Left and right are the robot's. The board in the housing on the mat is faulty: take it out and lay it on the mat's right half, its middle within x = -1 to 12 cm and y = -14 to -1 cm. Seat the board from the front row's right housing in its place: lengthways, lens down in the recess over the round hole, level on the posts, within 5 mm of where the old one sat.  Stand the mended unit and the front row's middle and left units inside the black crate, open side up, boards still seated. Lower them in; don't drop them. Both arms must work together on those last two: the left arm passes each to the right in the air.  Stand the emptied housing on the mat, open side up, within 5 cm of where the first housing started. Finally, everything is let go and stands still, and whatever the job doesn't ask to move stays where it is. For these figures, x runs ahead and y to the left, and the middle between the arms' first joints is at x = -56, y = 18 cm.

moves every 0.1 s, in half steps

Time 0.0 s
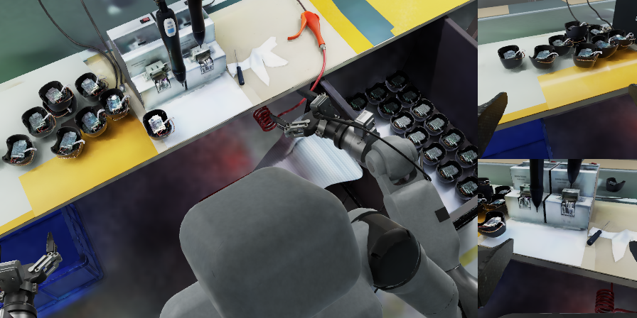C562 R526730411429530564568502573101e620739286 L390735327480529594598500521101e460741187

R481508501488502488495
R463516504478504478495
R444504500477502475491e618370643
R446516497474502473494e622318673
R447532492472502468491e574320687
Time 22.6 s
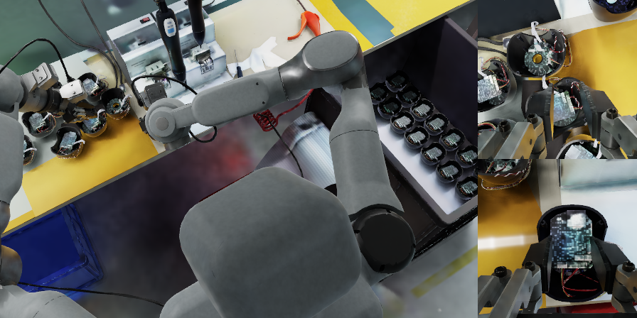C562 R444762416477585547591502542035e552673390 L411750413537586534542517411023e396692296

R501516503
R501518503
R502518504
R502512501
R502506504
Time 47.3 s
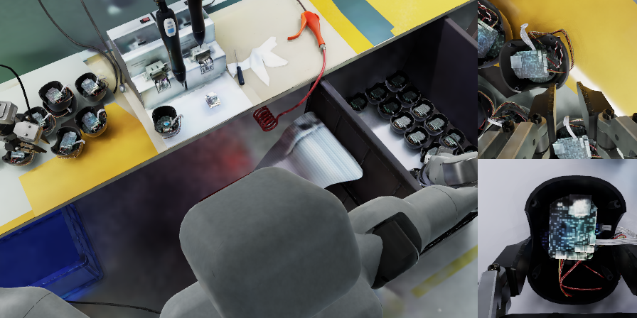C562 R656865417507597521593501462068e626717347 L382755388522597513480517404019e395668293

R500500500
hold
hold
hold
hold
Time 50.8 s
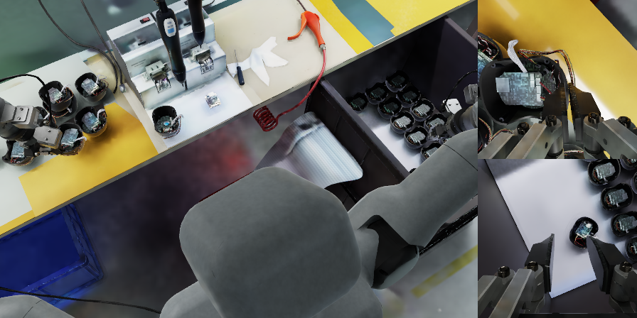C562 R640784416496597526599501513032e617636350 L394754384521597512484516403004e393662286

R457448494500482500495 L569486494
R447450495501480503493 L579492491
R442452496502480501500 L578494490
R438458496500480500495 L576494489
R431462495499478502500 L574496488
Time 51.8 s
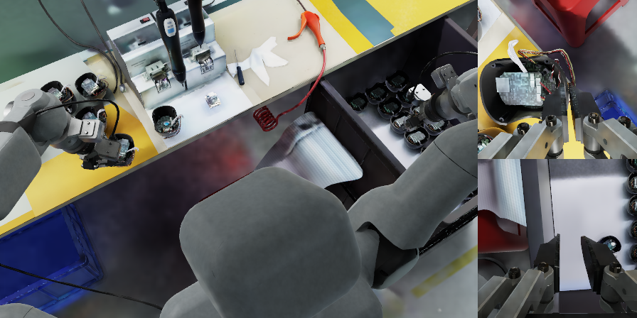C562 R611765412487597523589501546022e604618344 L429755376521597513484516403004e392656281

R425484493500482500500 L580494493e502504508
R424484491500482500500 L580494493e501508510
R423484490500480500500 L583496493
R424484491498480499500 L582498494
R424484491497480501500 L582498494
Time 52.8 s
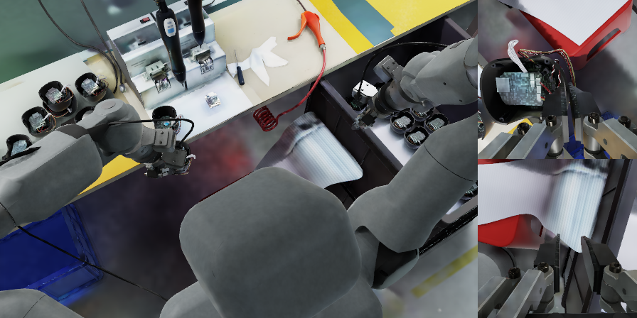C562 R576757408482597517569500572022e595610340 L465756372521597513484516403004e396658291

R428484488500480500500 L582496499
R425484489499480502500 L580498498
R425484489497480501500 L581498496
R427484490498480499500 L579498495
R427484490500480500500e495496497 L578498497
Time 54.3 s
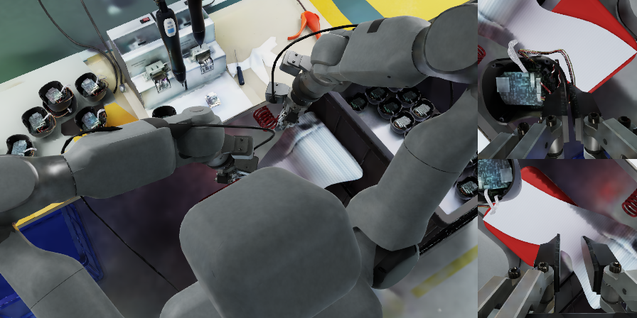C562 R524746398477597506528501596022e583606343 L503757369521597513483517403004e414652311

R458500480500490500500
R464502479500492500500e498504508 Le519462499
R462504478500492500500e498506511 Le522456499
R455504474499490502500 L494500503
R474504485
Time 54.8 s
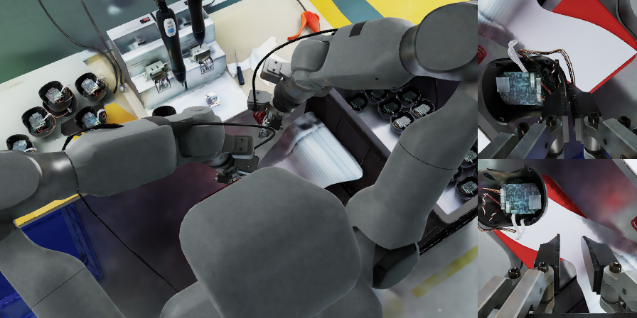C562 R515746394477597504522501598022e580607345 L503756369521597514483517403004e416648310

R480502486
R479502488500496500500 Le519470499
R479502485 Le522468499
R483504490500496500500 L496500502
R484502488
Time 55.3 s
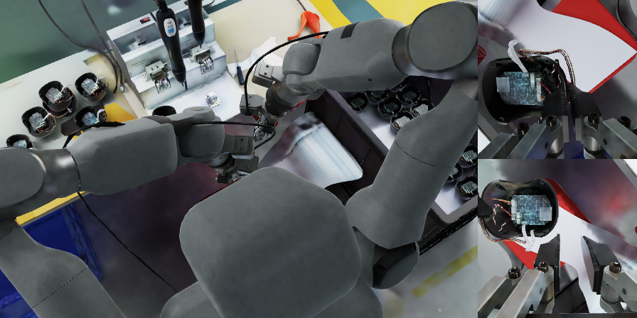C562 R510746391476597504519501598022e578607345 L503757369521597514483517403004e418644310

R485502489500496500500
R485502489
R484502491500496500500 Le514478499
R490502494 Le514480499
R495502497 L496500502
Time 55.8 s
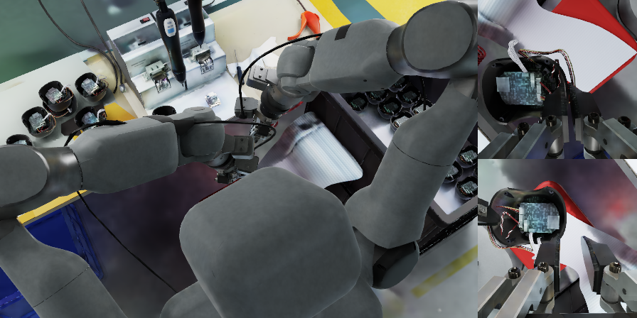C562 R508747390476597503517501598022e577607346 L503757369521597513483517403004e420642310

hold
hold
hold
hold
hold
hold
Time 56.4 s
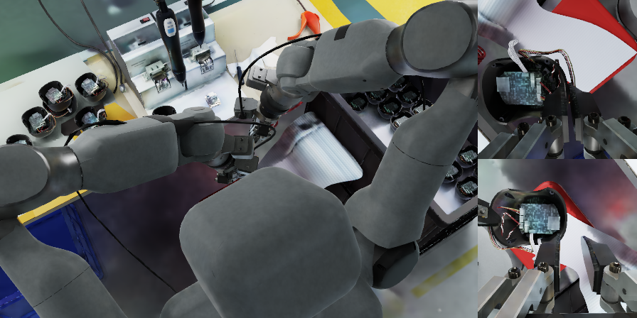C562 R508747390476597503517501599022e576607347 L503757369522597513483517403004e420642310

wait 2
R488510497
R478518499
R476520498498500499500
R487510502
R494510503
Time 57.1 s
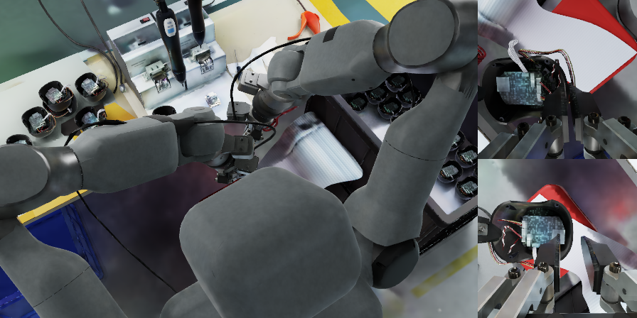C562 R504750389477597502517502599022e573608350 L503757369522597513483517403004e420642310

R495514504
R495516501
R495514501
R496510502
R496510502
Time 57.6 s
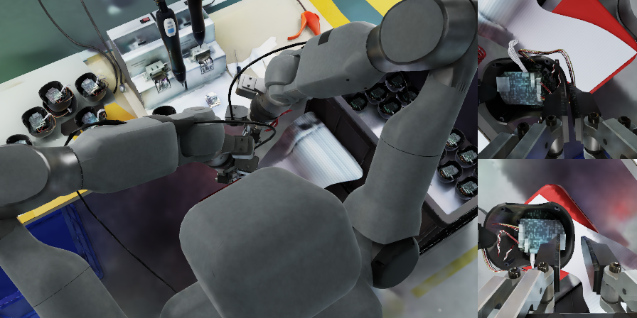C562 R503754389477597502517502599022e571610353 L503757369522597513483517403004e420642310

R498512503
R498508503500502500478
R499502502500502500478
R499498502500500500488
hold
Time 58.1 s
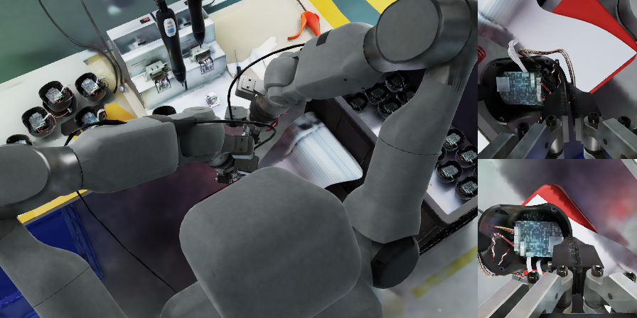C562 R502755390477597503518501598004e570610354 L503757369522597513483517403004e420642310

hold
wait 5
L500500500500502500519
L500500500500502500519
L485472494500500500515
R502502504 L473446487
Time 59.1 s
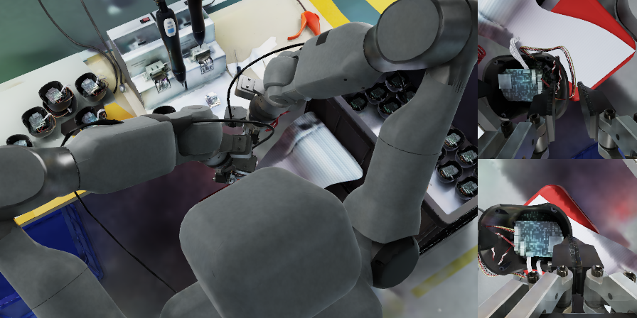C562 R502755389477597502517502598004e571610354 L501754368521597513483517403021e419640308

R502502504 L470430487501498498500
R502502504 L484458491
R528502519 L469484505500494496500
R554502534 L448498514500488496500e476496470
R564500542 L432502521500482496500e471498467
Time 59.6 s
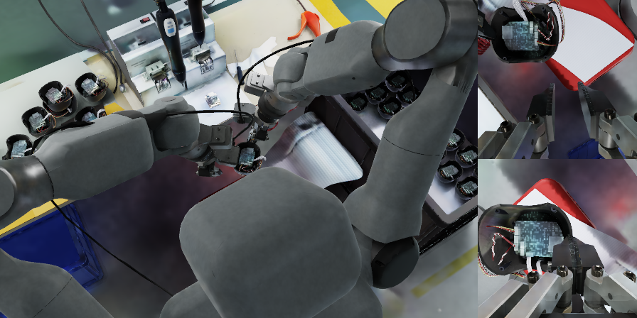C562 R509755393477597502517502599004e574611353 L492746370523596516490518402021e413636299

R565498536502508501497 L433504524501482494500
R568498530502510501497e556510491 L431506527502482492500
R568500523500510500497e556510491 L433508524501484494500
R568502519500514500497 L435508525501484494500
R572500519500516500497 L434508526500482493500
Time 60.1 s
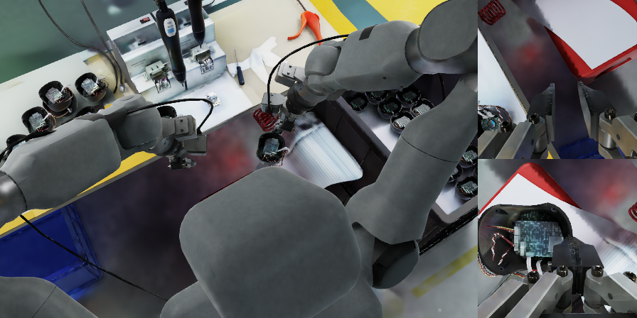C562 R525755400477597505526501597004e586612351 L475747377525594521506520402021e406639292

R571502513500516500497 L434510526500482493500e480508479
R572502512500516500497 L435508525501482494500e483508478
R574502513500516500497e547508479 L430508524501482494500
R572502512498516499497e547510479 L435506525502484492500
R569502512500516500497 L435510525501482494500
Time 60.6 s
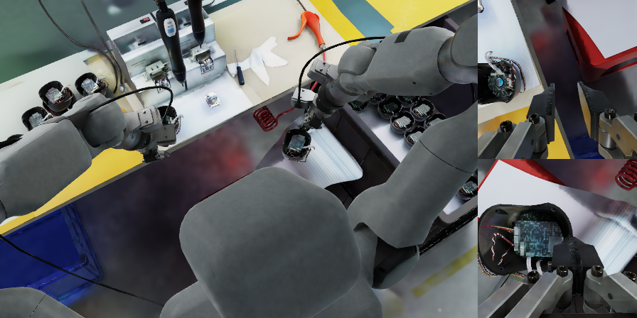C562 R543756403478597508539501592004e595613345 L459749383527593527522521405021e400643287

R572500516500516500497 L432510525501482494500
R573502514500518500497 L435508525500482493500
R573500517500518500497 L433508524501482491500
R576502517500516500497 L434508526502482492500
R573502517500516500497e528508484 L433510524501482494500
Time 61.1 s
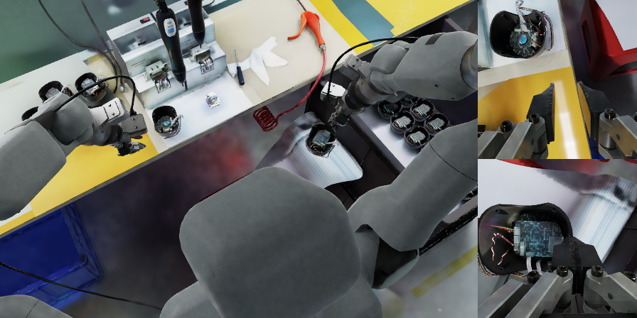C562 R560756407479597511551501586004e600614341 L442751390527591533537521410021e396648284

R573502517500516500497e529510482 L435510525501484494500
R573500517500516500497 L432510525502484492500
R573500517501516498497 L433510524501482491500
R574502515500516500497 L433510524500482493500
R575502514500518500497 L434508526501482494500
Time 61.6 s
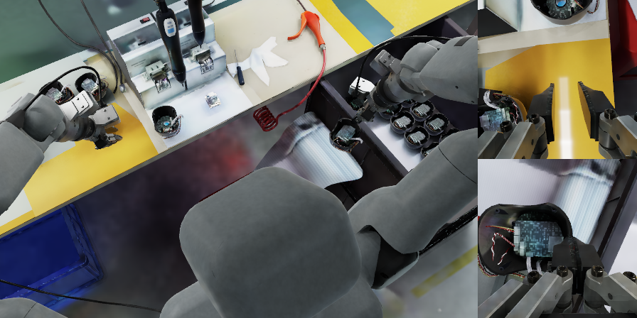C562 R578757410481597513563502578004e605615338 L426752397527588538551520417021e394653283

R574502515500518500497 L432508525501482494500e486536496
R573500514500516500498 L432508525502482492500e486540496
R576500517500516500498 L434508526502482492500
R574500515501516498498e523514492 L437506526502484492500
R574502515501516498497e523514492 L463504516500492496500
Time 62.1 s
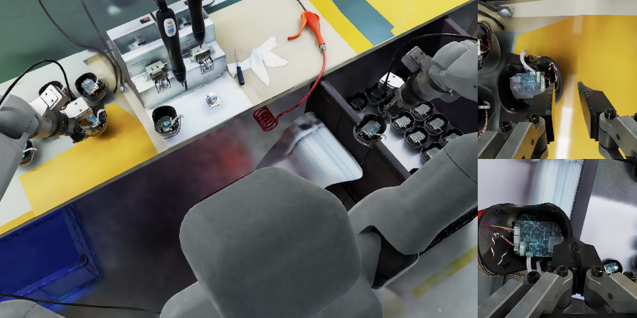C562 R596757414483597516573501568004e609618337 L410754404526586543564518425021e392659283

R574502515502516501497 L490502506
R574502515502518501497 L506500501
R574508515500518500497 L504500498
R574514513498518499497
R574516513498516499497
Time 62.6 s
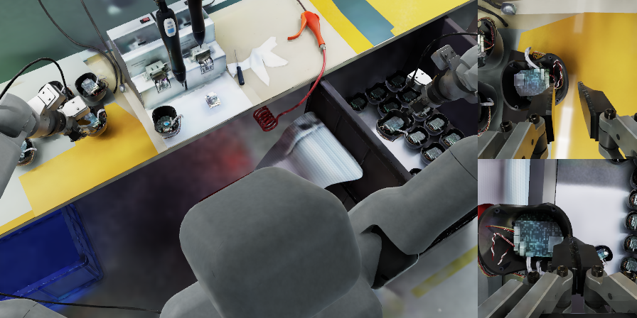C562 R613759418485597518582502557004e613622338 L409754404526587543564518426021e392659284

R567528511501516498497
R566540510501518498497
R559544506500516500497
R550552506498516499497
R541562505498514499497
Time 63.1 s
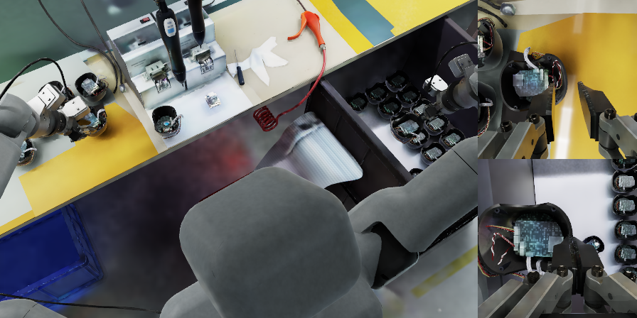C562 R626770421488597521589502545004e619631342 L409754404526586543564518425021e392659284

R534564501500512500497
R528566500501512498497
R521570500499510497497
R511570497498508499497
R511566502500510500497
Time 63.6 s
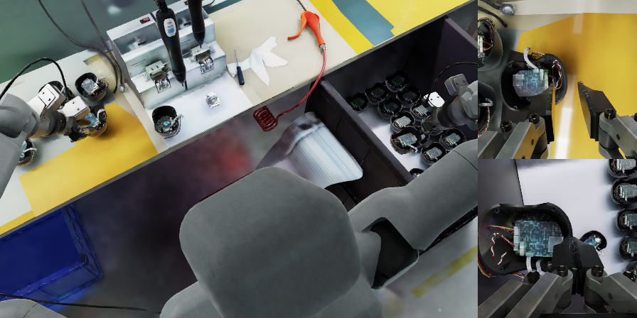C562 R632788421491597521593501536004e624643347 L409754404526586543564518425021e392659284

R510568503502510501497
R509568501500508500497
R509568501500508500497
R510568503500508500497
R509568501500508500497
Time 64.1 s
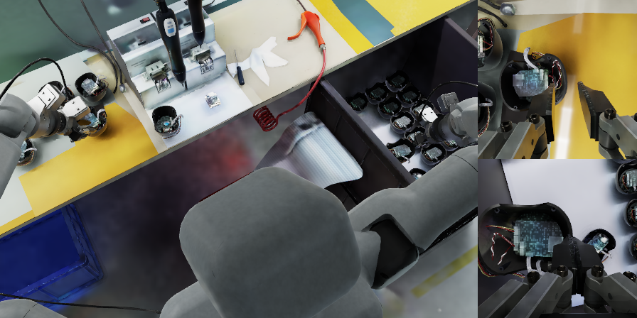C562 R633806421492597522596502529004e629657349 L409754404526586543564518425021e392659284

R510568503500508500497
R510570503500508500497
R510568503500506500497
R508568502
R509570505501504498497
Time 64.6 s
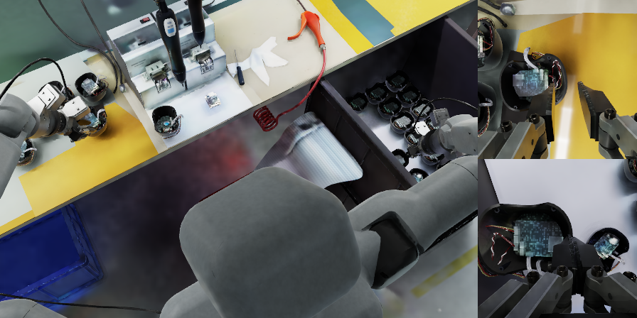C562 R635824421493597522597502524004e632674350 L409754404526586543564518425021e392659284

R505568503
R504566505
R505568507
R506566506
R504562505
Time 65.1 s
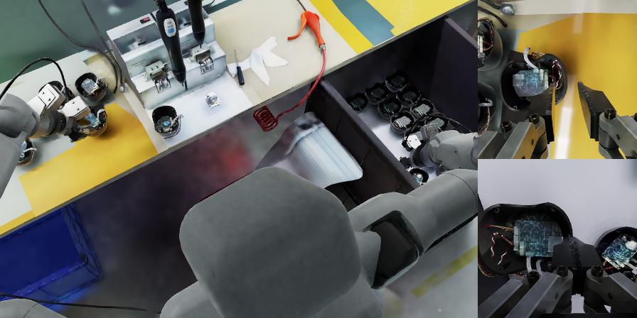C562 R635842420493597522597501524004e633692349 L409754404526586543564518425021e392659284

R505552507
R503544506
R505534507
R503526506
R502516504
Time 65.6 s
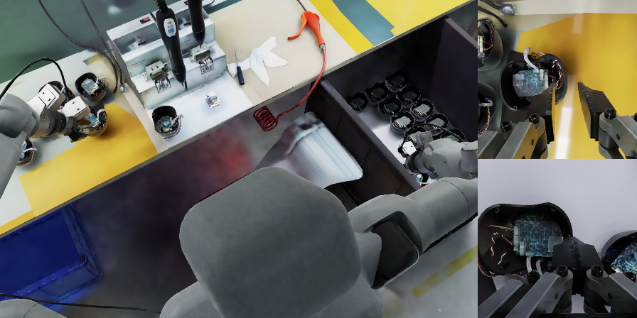C562 R635852421493597522597501523004e631704348 L409754404526586543564518425021e392659284

R502514504
R503514502
R502516501
R503514499
R503514499
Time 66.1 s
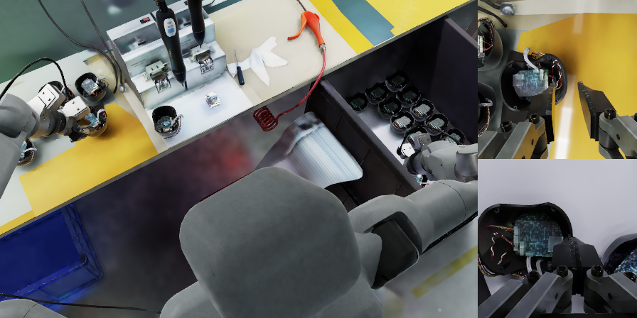C562 R635855421493597523597501523004e629708348 L409754404526586543564518425021e392659284

R503516499
R503510499
R504504498
hold
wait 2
R501504498
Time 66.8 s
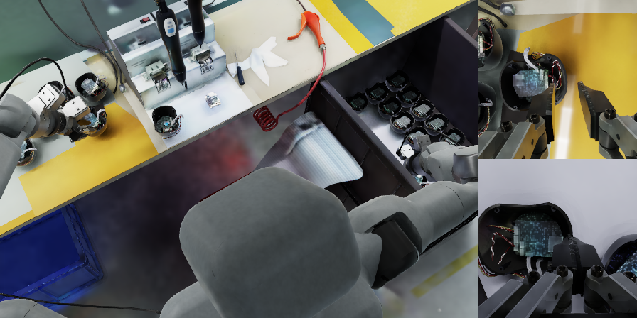C562 R635857421493597523597501523004e629710347 L409754404526586543564518425021e392659284

R499508497
R500500500
hold
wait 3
R502500501500500500514 L506520513500504500500
R503500502500500500510 L512540523502508501500
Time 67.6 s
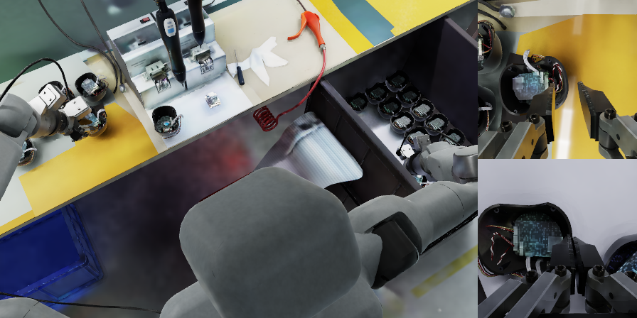C562 R636857421493597523597501523009e629709348 L411756406527586543563518424021e392661285

R504498500500500500508 L510552519500506500500
R503496502 L501550514
R500466500 L497534510
R498438499 L497520505
R497424501 L497510505
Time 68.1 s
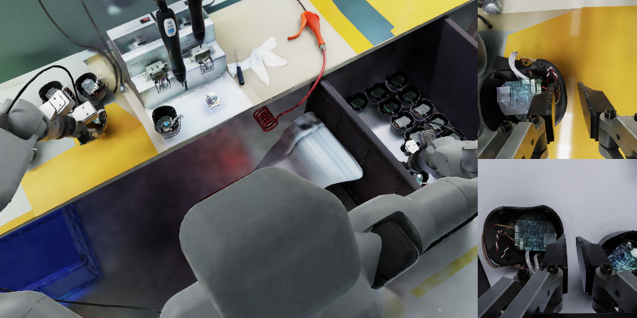C562 R637848422494597523597501522013e631701348 L412765408529586542561517423021e394666290

R489452498 L497508505
R485454498 L498504503501502503479
R485440498 L497502501501500503479
R489424503 L497500501500500500487e497508498
R489452498
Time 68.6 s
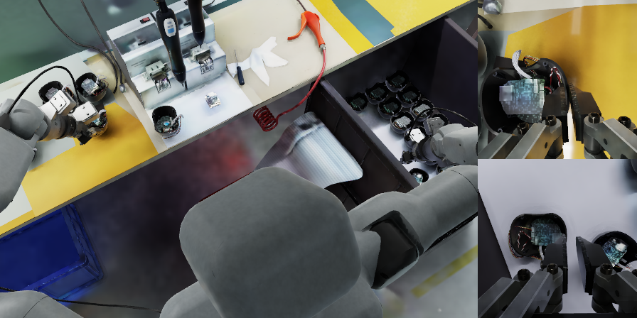C562 R635833422494597523597501523013e633684349 L412765408528586542561518423004e394666290

R485458494502500501500
R485444494
R487428499
R488454497500500500500
R487456495
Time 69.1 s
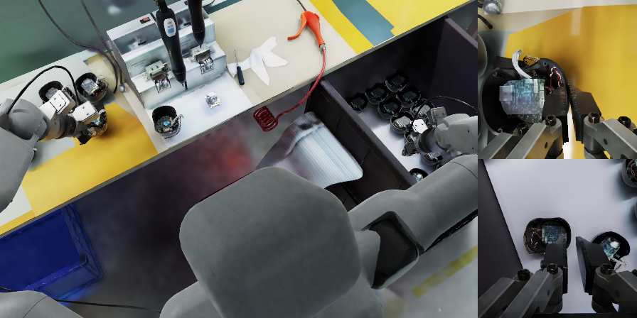C562 R632819422494597524598501522013e632669350 L412765409529586542561518423004e394667290

R485442494499502502500
R486426504
R487454499e479448509
R483456497502500501505e476448509 L498500499
R481442496500500500505
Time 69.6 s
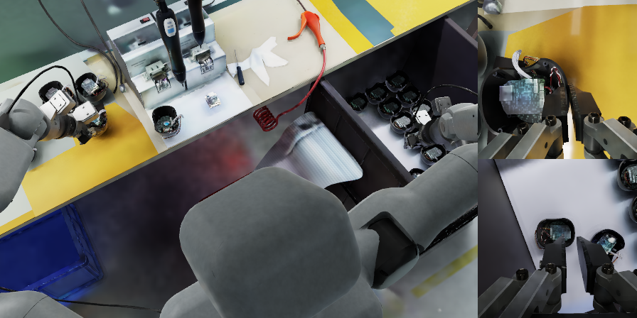C562 R630805422494597524598501520016e627655351 L412765409528586542561518423004e393667290

R481426501
R485452498
R471440495502496501500 L500468496
R457414491502494501500 L503436490
R452412500502490501500 L521424484
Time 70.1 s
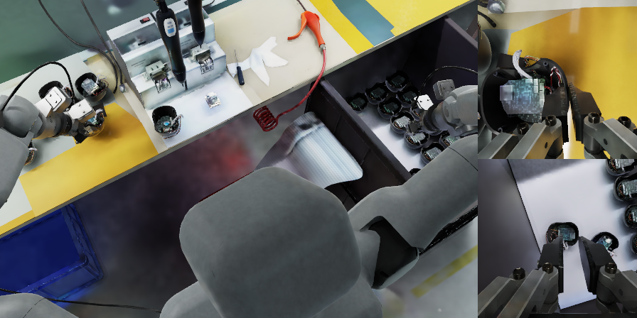C562 R624786421494597525597500523018e621638348 L411759406528587541562517423004e393664287

R453436493499490502500 L540432479
R448448493499488502500 L554462467
R445446498502486501500 L562482462e483496458
R440450495502484501500 L565494457e484502460
R439454494501482503500 L566494458
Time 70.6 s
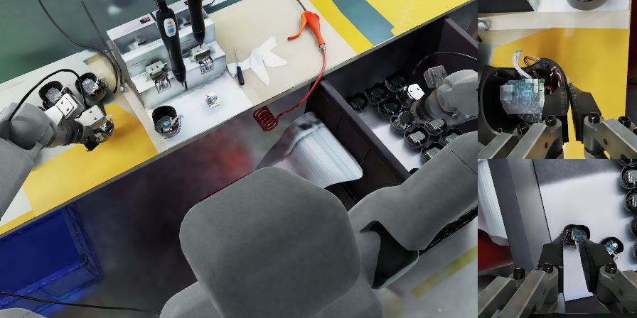C562 R612773419491597524594501534018e614626343 L422754396527587542562517423004e389660278

R434460494501480503500 L565492457
R434462494500480500500 L564490458
R428466493500478500500 L567492460503506499496
R428470493500478500500 L568494463503506499496
R427474490499478502500 L569494466501508498496
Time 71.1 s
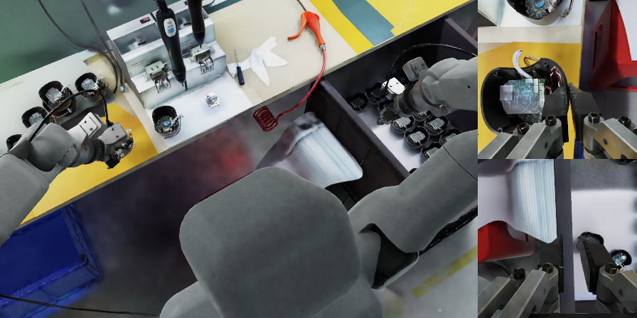C562 R596764416487597522587500550018e609620340 L436755386528587541560518422004e388660271

R426474492499476502500 L569492469501510498496e505476499
R426476492500476500500 L571492474503512499496e509472505
R426478492500476500500 L571496474502516501496
R425478489499476502500 L574498476500518500496
R427478490500476500500e497494494 L573496482502520501496
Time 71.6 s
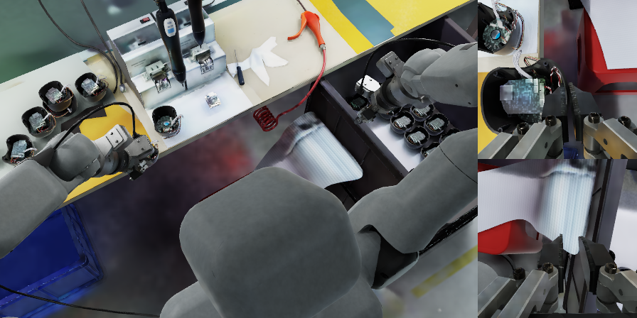C562 R579759413483597518575501567018e606616339 L452755378533587537551517416004e389656273

R429478491500474500500e497494494 L575494490503522499496
R426476492501474503500 L576492493503522499496e519476534
R429476491500476500500 L577494494501524498496e522474541
R428478488500476500500 L573496494500524500496
R425478489500476500500 L570498499502524501496
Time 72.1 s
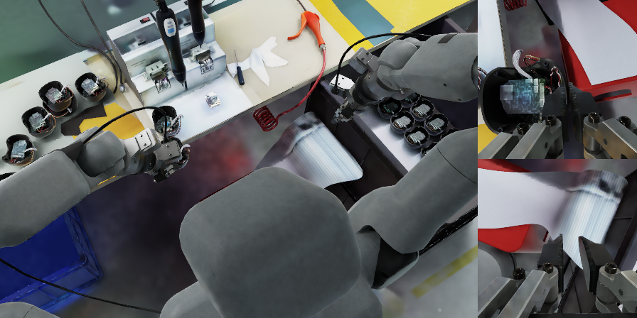C562 R562753410480597514559501581018e603614339 L469756376540587530533517407004e393653282

R427478490500476500500 L571496502503526499496
R427476490500474500500 L574496499501526498496
R430478489500476500500e492500509 L572496500501524498496
R430478489500476500500e491500511 L573496501503526499496
R425480486499476502500 L573498501502526501496
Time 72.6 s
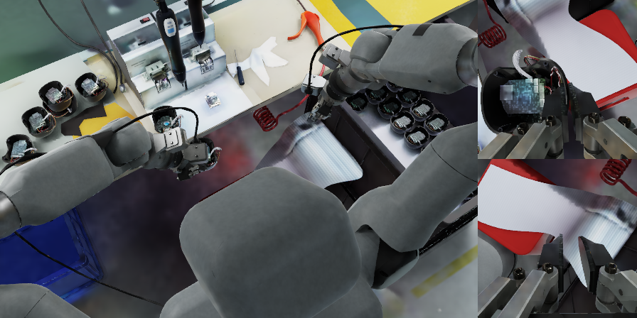C562 R545748407478597509541501591018e600613341 L486756375546587521512517402004e400652293

R428484484500478500500 L574496499500526500496
R429486482500480500500 L574496499501524498496e525516545
R429490475500480500500 L572496503503524499496e523522544
R430494473500482500500 L576496500501526498496
R436500470500486500500 L572494500501524498496
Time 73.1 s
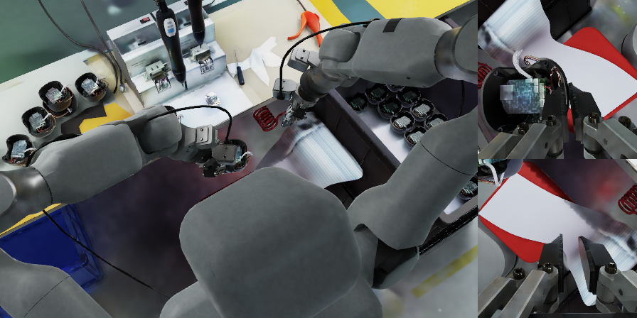C562 R528746401477597505526501596018e594612344 L504757373549587510490517402004e407655304

R448502474500488500500 L557496501501518498496
R458504478499490502500 L547496502501516498496e515522525
R475502488 L529494503501510498496e504526514
R478500490500496500500 L517492503
R477500491500496500500e477492503 L508494502
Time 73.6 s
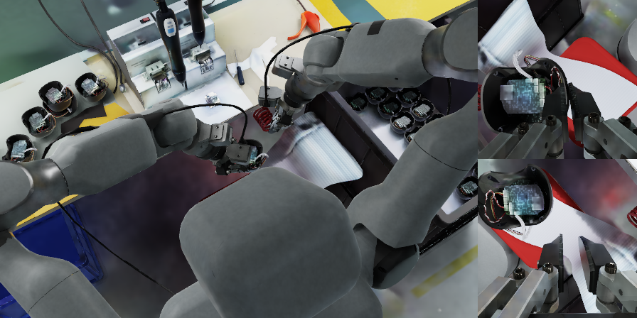C562 R520746397477597504521501598018e591612346 L511757373550586506481517403004e410659309

R477500489500494500500 L503494502
R483502490 L504494500
R482500492 L504496500e492514498
R483500493500496500500 L502496501e492518498
R483500493 L504500498
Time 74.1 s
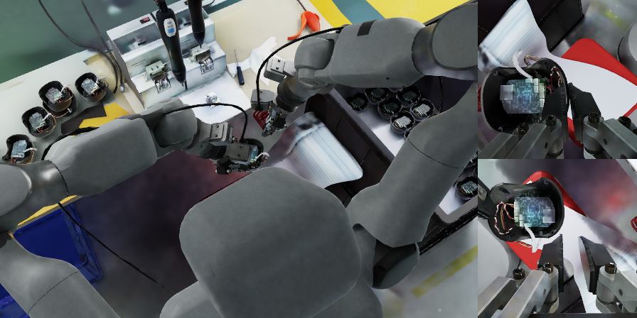C562 R517747395477597503518502598018e587611347 L511756374550586506481518403004e409660309

R483500493502496501500
R489500496
R493500496
R496498500
R496498500
